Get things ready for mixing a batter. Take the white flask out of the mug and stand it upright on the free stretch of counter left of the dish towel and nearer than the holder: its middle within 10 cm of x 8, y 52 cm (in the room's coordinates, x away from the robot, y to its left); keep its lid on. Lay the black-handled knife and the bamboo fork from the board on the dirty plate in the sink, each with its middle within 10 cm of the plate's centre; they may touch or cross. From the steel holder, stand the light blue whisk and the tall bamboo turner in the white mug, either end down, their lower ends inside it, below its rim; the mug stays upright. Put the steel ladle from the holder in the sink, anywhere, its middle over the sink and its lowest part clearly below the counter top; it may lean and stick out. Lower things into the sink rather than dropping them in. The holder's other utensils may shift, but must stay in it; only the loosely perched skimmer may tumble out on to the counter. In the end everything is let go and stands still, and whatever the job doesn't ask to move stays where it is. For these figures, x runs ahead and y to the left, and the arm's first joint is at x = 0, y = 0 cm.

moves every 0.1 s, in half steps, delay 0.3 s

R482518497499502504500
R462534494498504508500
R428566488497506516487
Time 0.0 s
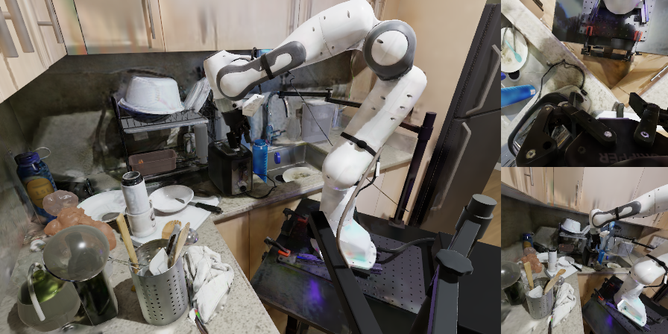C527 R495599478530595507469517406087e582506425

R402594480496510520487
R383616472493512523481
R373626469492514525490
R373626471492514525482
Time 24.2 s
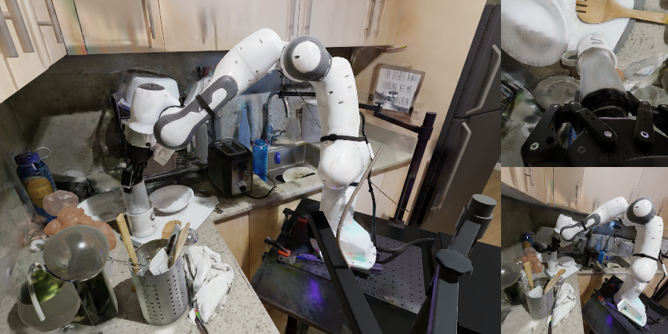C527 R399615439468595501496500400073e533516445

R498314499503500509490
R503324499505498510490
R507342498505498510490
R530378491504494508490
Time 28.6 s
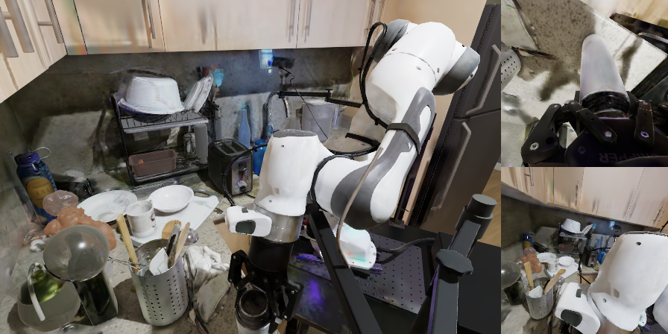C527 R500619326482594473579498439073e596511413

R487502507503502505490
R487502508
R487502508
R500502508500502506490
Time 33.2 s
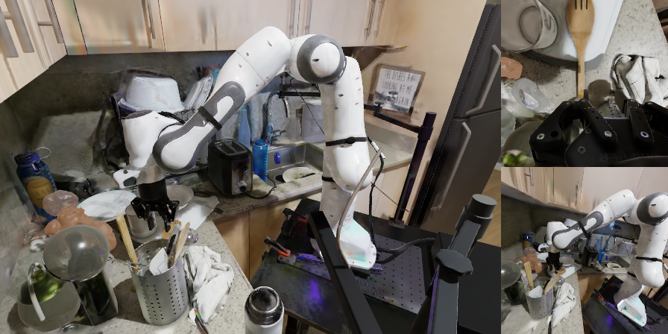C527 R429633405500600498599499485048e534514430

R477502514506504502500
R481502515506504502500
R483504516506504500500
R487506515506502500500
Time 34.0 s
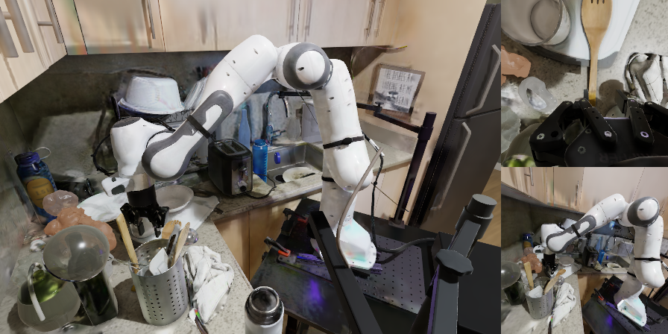C527 R422636404500600500599501486048e527518430

hold
hold
hold
hold
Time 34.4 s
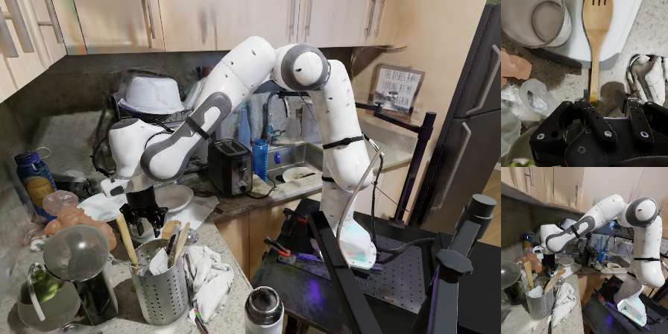C527 R422637405500600501599500486048e526519430

R502522501
R502546501
R502576501
R500596500
R497608497
R495610494
R495594494
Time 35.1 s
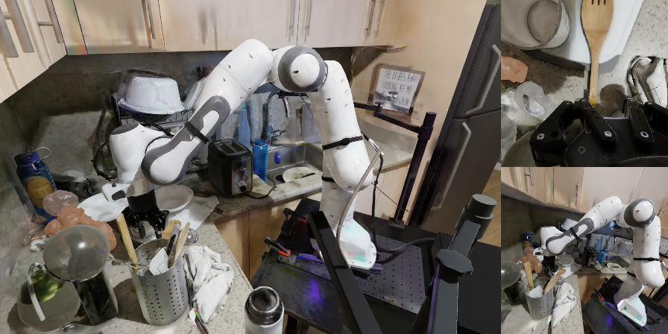C527 R422642405501600501599499486048e524521430

R496578492
R496548492
R494524492
R494508492
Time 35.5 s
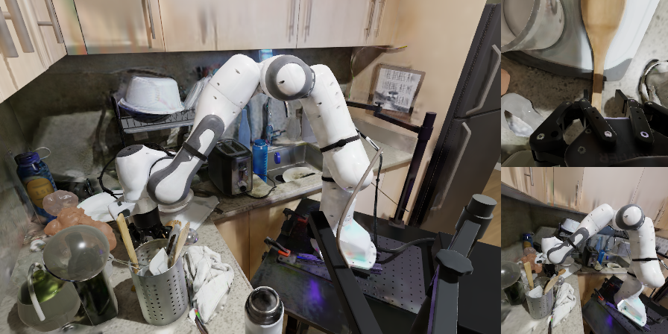C527 R422657406502600501599498486048e517526430

R494502494
R494500494500502506460
R494500494500502506460
R497502495501500504460
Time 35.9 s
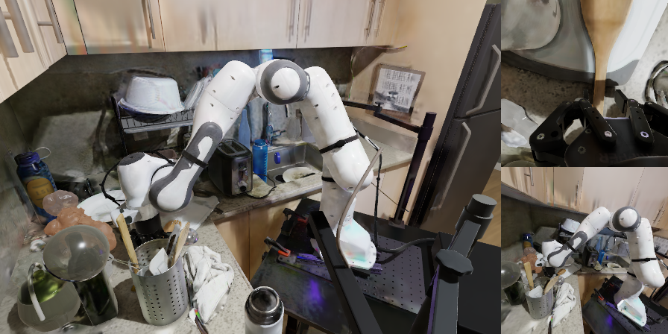C527 R423661406502600501599498486048e515528430

R503502497499500502465
R504502499500500500475
R506502502500500500481
R506502502500500500481
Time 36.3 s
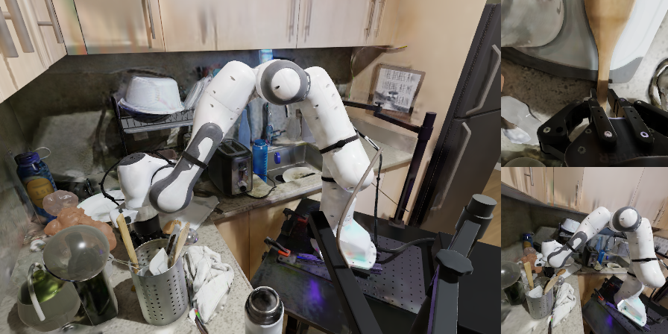C527 R421661405500600501599500485022e515528430

R506502502500500500481
R506502502
R506502502
R506502502
R506502502
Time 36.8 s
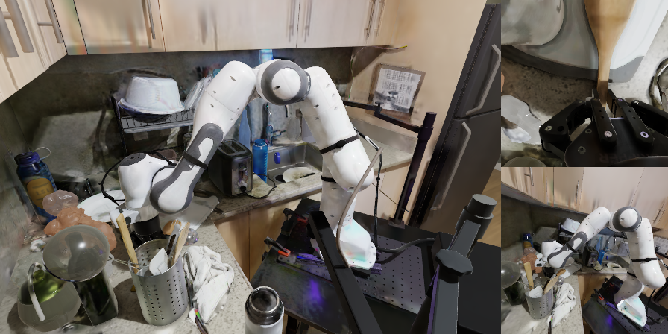C527 R421661405499600501599501485019e515528430

R506502502
R506502502
R504502501
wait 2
R502474501
R502448501
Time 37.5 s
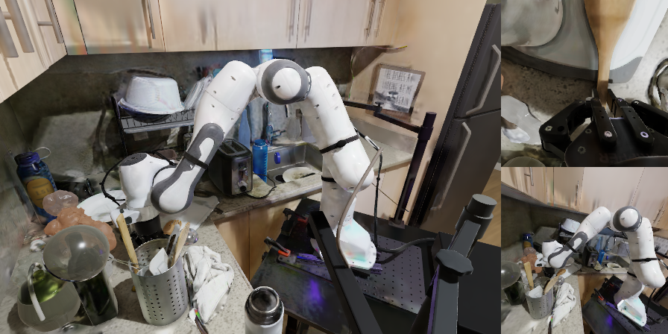C527 R422661405499600501599501485019e516527430

R502396501
R498346499
R507310511497510501490
R519294520496520501490
R545312550495540503490
R568338578495556503490
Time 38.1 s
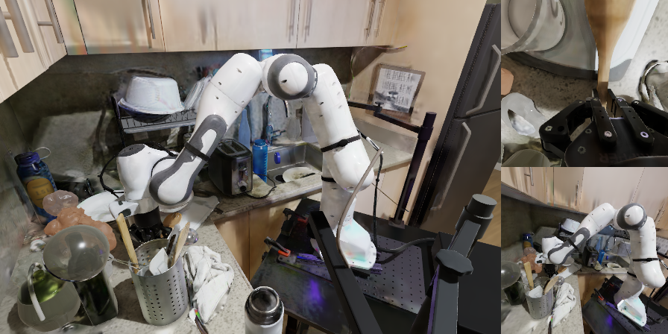C527 R422651407500600503599501485019e521523430

R591374606496572505490
R605396621496580505490
R612408625496586505490
R615410622496588507490
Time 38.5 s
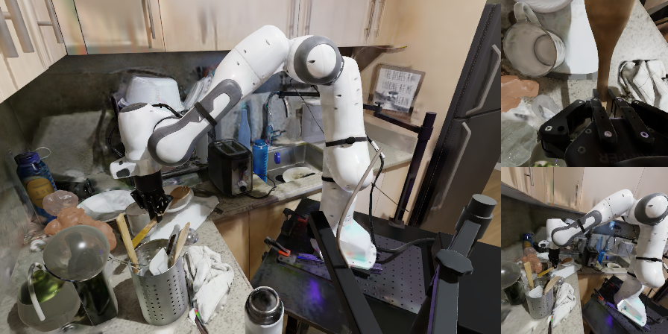C527 R427626415499600503594502465019e537513430

R614408619498590508490
R613406617497590510490
R611404616497590510490
R608404617499590510490
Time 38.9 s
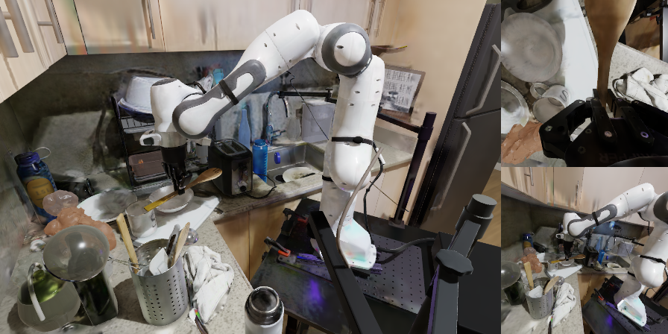C527 R442615436499600505570504429019e555507432

R606410617499588510490
R606416619499588510490
R607428621501588509490
R608436624501588509490
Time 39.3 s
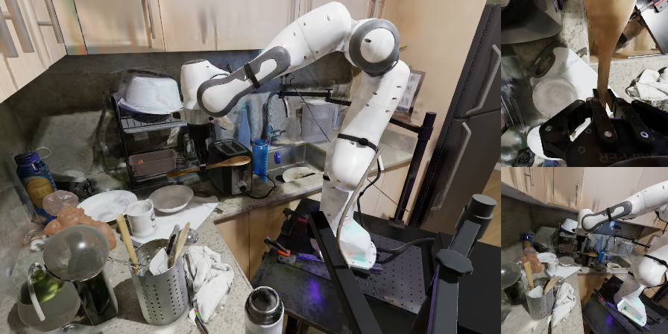C527 R458605457498600506530506405019e573505430

R610450626503588509490
R613460627503588509490
R617476628503588509490
R619486629503588509490
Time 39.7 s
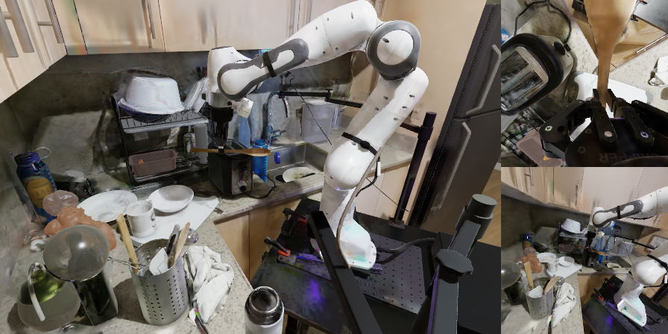C527 R475597476497600505484505401019e585507426

R619496629505588510490
R616504632507588511490
R614510632507588511490
R614516634507588513490
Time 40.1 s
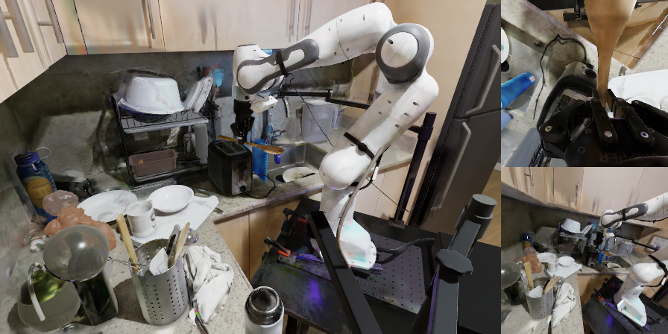C527 R493597495497600505442502419019e591508421

R614522632508588513490
R614530632510588514490
R615540630512588514490
R615550630512586514490
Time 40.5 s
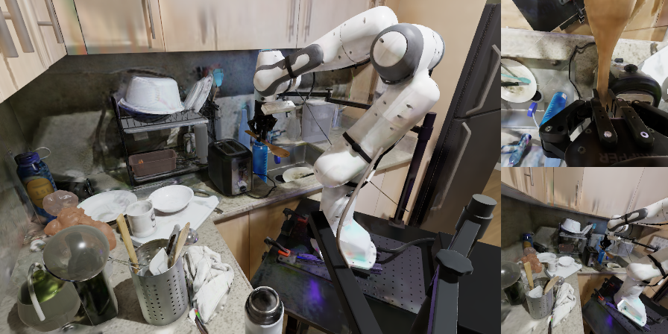C527 R512602513494600507412498453019e590509417

R616560626514586515490
R616568624514586515490
R616576620516586515490
R616582618516586515490
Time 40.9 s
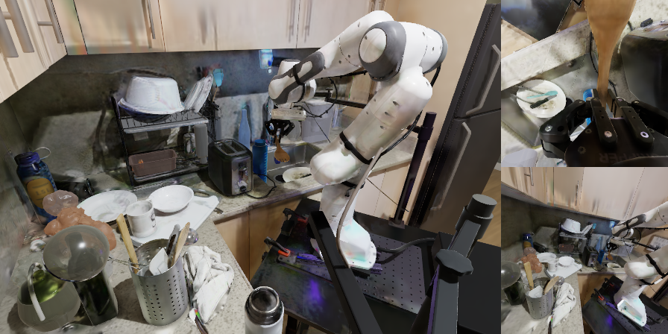C527 R530611529490599514400491497019e586508418

R618588618518586516490
R618590618517586518490
R618594620516586517490
R616596620516584517490
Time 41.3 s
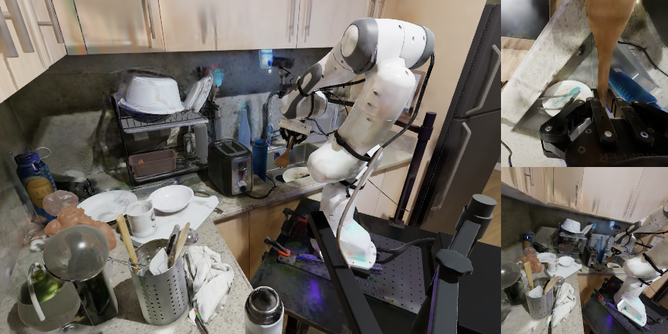C527 R548624543490596525410480539019e580506427

R584570599511560512490
R576568601508552509490
R552550587507536504490
R563566601506542506490
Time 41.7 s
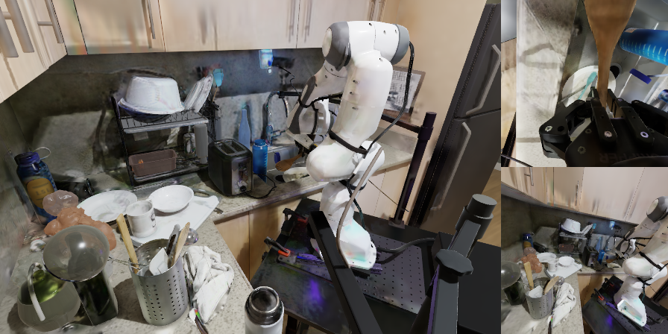C527 R565639554494593536437468571019e574507445

R564598606502544507490
R568630613496546507490
R547660611484534503490
R525678608475522501490
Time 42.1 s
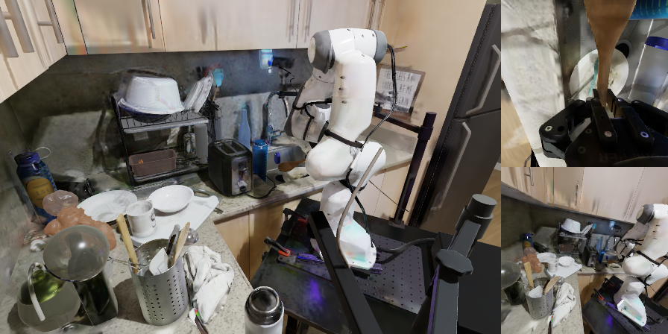C527 R576648562500592539458465584019e568511462

R504674610472512504490
R492662613473506506490
R489634616478502510490
R492614613479500514490
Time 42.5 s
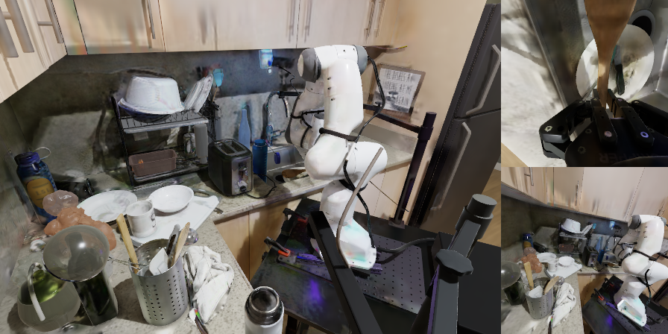C527 R584669570505595529474473593019e565524482

R494590601485498514490
R495572591487498515490
R494548567492498512490
R491530550495498509490
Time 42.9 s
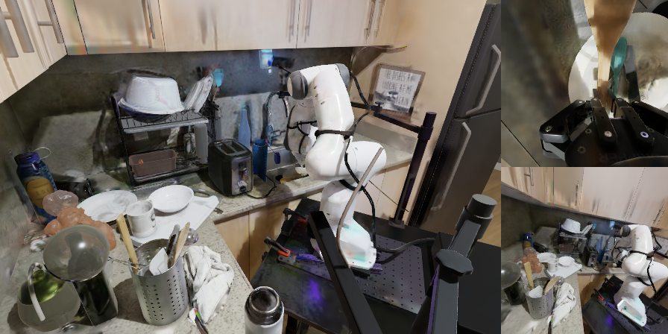C527 R584688581502599517477484596019e560540497

R489516536498498508490
R483510526498498508490
R483508522498498508490
R485510521498498508490
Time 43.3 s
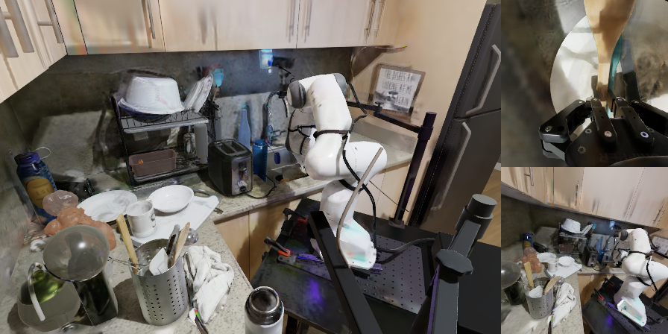C527 R586694588499599514477486596019e561548503

R488510519498498506490
R490508514
R493508508
R495506503
